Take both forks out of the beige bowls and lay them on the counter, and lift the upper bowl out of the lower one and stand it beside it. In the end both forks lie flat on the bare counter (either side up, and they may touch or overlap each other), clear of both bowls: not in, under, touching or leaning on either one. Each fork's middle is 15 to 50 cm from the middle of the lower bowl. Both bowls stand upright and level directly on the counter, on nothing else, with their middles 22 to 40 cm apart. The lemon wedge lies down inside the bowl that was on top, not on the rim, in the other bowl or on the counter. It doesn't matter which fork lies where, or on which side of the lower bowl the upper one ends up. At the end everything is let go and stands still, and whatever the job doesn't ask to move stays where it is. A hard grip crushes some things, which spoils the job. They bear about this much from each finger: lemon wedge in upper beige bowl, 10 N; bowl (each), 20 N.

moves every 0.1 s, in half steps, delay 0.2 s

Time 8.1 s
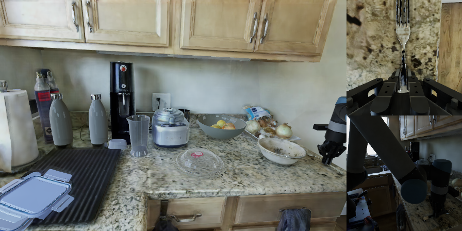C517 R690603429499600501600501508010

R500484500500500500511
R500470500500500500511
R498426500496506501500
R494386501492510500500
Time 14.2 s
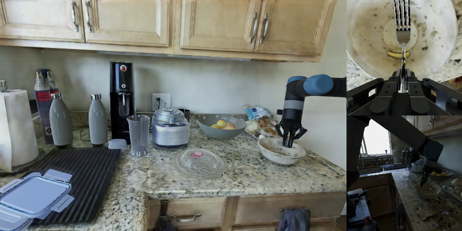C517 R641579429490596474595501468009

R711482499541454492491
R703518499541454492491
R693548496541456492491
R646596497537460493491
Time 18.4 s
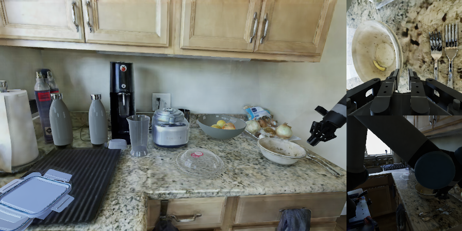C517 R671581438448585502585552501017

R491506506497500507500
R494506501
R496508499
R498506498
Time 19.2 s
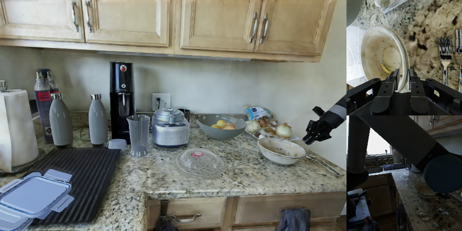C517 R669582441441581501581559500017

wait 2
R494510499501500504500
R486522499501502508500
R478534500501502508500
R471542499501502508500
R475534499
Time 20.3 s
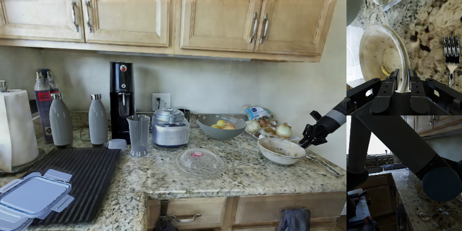C517 R665587441438579502579562500017

R498504498
hold
hold
hold
hold
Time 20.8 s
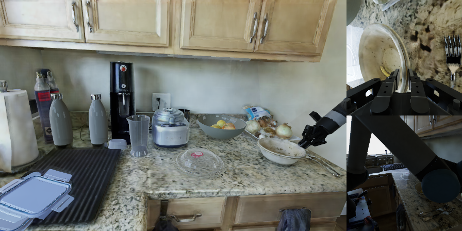C517 R665588441438578502578562500017

hold
hold
R500498500500500500492
R500500500500500500492
R500500500500500500492
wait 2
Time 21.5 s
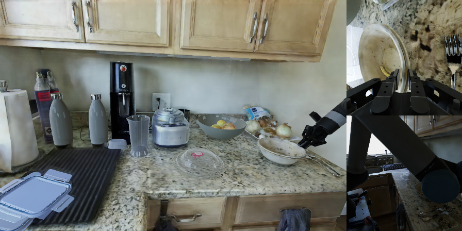C517 R665588440438578502578562500009

hold
R500492500
R500486500499500496500
R500472500500500492500
R500460500500500490500
R502450502501500486500
R504444501501500486500
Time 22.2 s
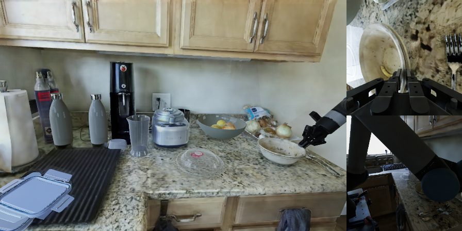C517 R664586440439579501579561499009

R507446503501500486500
R509448502501500486500
R509460502501500482500
R509470502501500475500
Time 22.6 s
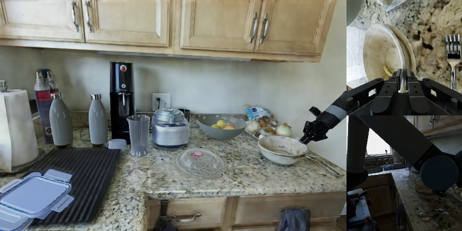C517 R665581440444583501583556499009

R507484503501500471500
R507492503502500467500
R505496503501500475500
R502496502501500482500
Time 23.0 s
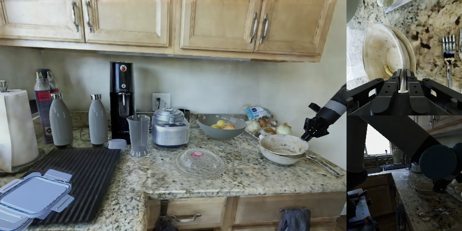C517 R665578440450587501587550499009

R502496502500500490500
R502496502
R502496502
R502494502
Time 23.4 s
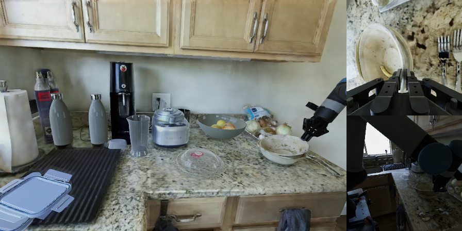C517 R666579440458591501591542499009

R502494502
R500494502
R500496502
hold
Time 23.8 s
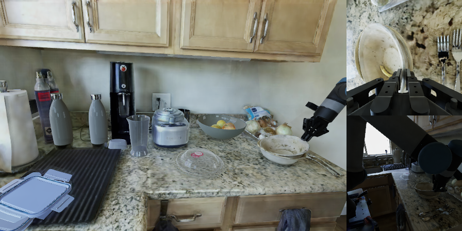C517 R666578440459591501591541499009

hold
hold
hold
hold
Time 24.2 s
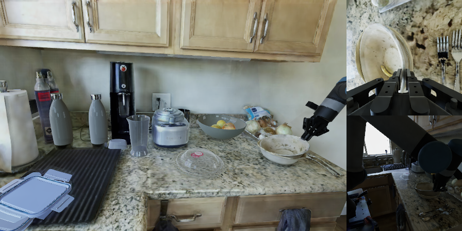C517 R666578440459591501591541499009

R500502500500500500510
R502502500500500500510
R504502499502500498510
R506504499501500494510
R500514498499502492500
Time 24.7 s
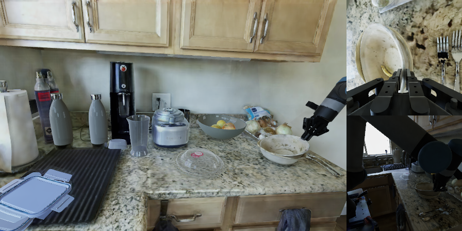C517 R666578441459591501591541499018

R494526499498502490500
R486536499499502492500
R482544499497502494500
R483538497
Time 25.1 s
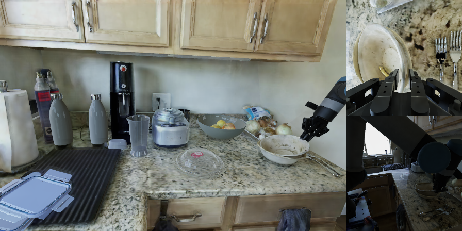C517 R666579441462592502593538499019

R489530496
R493520495
R495514495
R497510494
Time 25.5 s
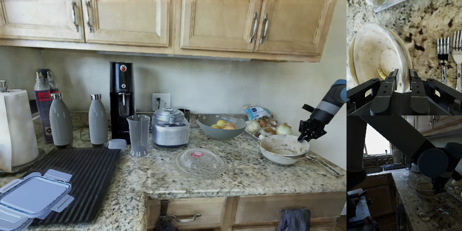C517 R664582441463593502593537498019

R497510494
R499508496
R499506496
hold
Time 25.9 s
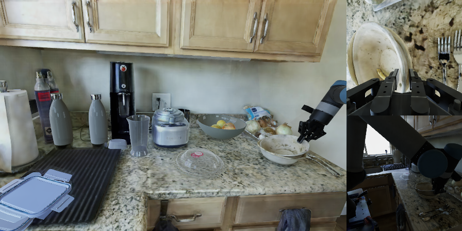C517 R664583441463593501593537498019

hold
hold
hold
hold
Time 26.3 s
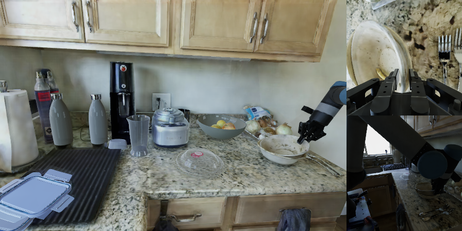C517 R664584440463593501593537498019

R500498500500500500492
R500498500500500500492
R500498500500500500492
hold
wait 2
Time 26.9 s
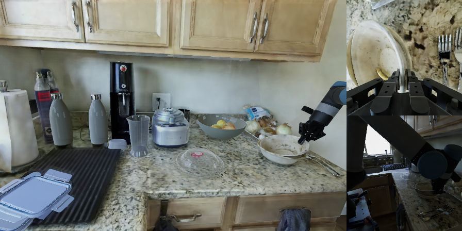C517 R664584440463593501593537498011

R500498502502500510500
R500498502501500518500
R498498502502500532500
R498498502502500542500
R498490500501500547500
R500482502501500547500
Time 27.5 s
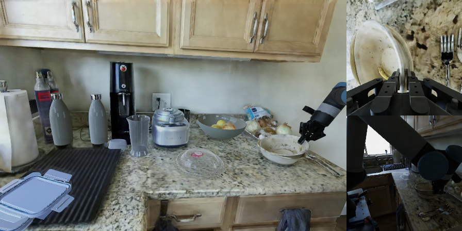C517 R663584440455589501589545498011

R500462502501502540500
R502444502500502535500
R502438502500502522500
R502436502501500514500
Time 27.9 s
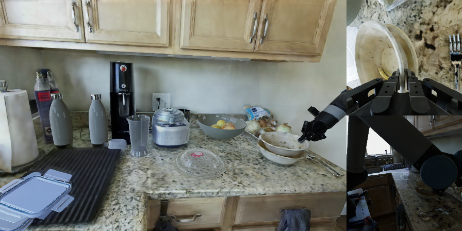C517 R663581440440580501580560498011

R502450502501500508500
R502464502
R502478502
R505486503
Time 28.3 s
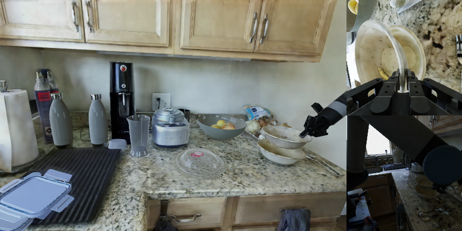C517 R663574440435576501576565498011

R505492503
R505494503
R502498502
hold
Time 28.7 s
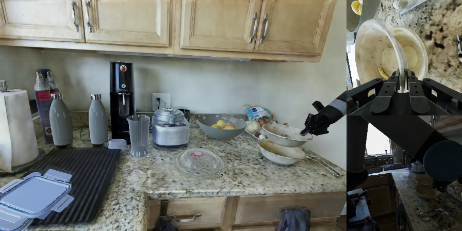C517 R663573440435576501576565498011

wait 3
R491502494
R481502487
R458502469500504500500
R434500451500506500500
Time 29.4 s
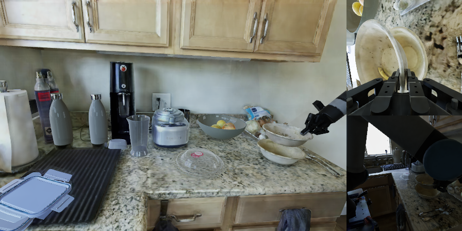C517 R663572440435576502576565498011

R404500431500510498500
R380500415500512498500
R364502403500516498500
R354502395500518498500
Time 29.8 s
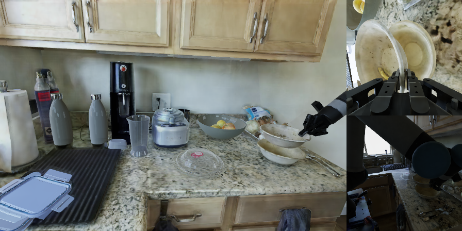C517 R655572434435576504576565496011

R350502392500520500500
R347502388500520500500
R347502388500520500500
R346502386500520500500
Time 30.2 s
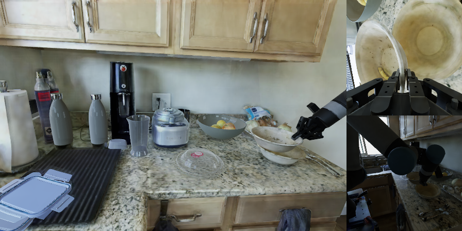C517 R638573422436577509576564490011

R353514391500520500500
R361526398500518500500
R387552415500516500500
R410572431500514500500
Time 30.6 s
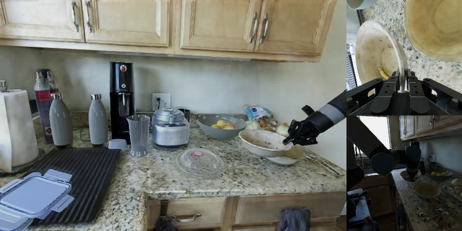C517 R620573410438577515575564484011

R438590453500510500500
R459600467500508498500
R478596480
R487590486
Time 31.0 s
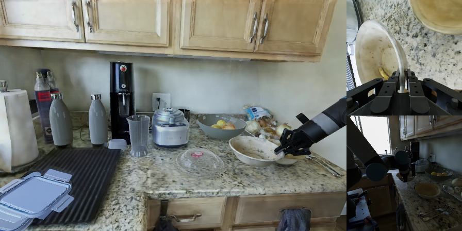C517 R610582402439577519574564480011

R492574491
R495560493
R497542494
R497528494
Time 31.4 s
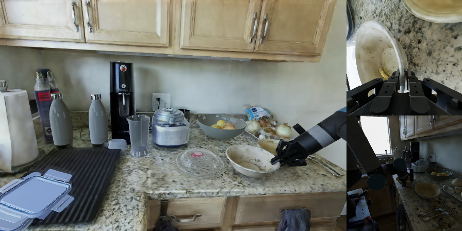C517 R609591402439577520574564480011

R497518494
R497512494
R497508494
R497506494
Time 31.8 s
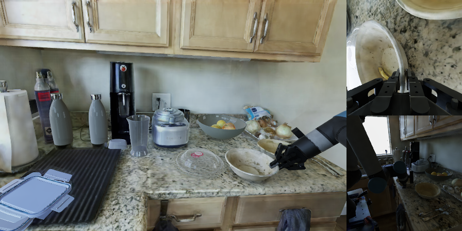C517 R609594402439577520574564480011

R499506494
R499504496
hold
hold
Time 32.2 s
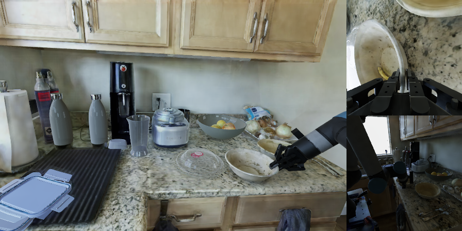C517 R608595401439577519574564479011

hold
hold
R500498500500500502521
R500498500500500502521
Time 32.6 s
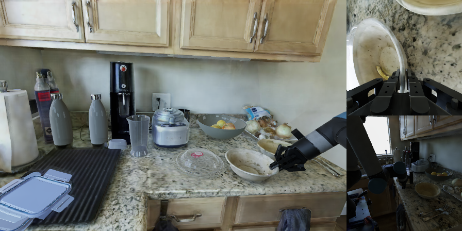C517 R608595401439577519574563479011

R506490499500500502521
R514484497500500500521
R531460492500500500506
R548438487
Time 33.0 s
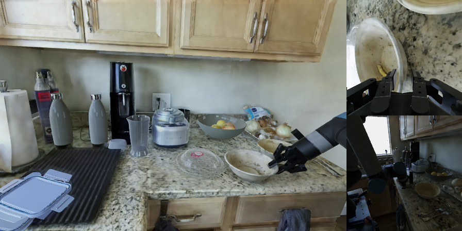C517 R608594400439577519574564479032

R556400485
R556370485
R543358488
R529354493
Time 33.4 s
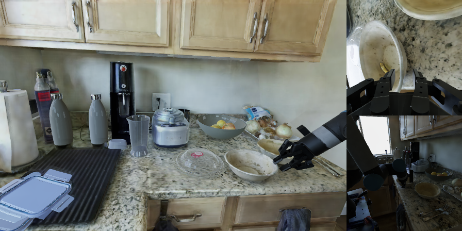C517 R614586399439577518574564479032

R516378497
R508402499
R504434501
R502458502
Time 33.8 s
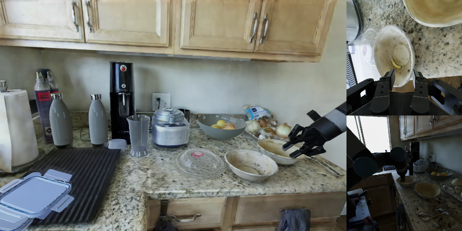C517 R617571398439577518574564479032

R503476504
R503486504
R503490506
R503494506
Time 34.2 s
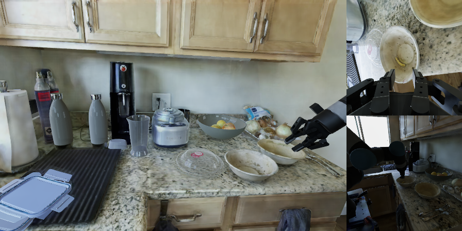C517 R617566397439577518574564479032

R503494504
R503496504
hold
hold
